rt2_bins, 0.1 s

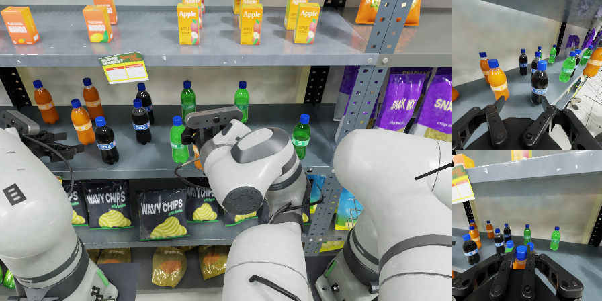R 372 34 200, 96 21 -17, 21 -98 0, 27. L 428 412 97, 70 -61 -37, -65 -76 1, 88. Camera -328 13 690, 76 -5 -64, -5 -100 2

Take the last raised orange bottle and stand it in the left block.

0 127 139 127 128 128 132 254 120 119 130 128 128 121 0
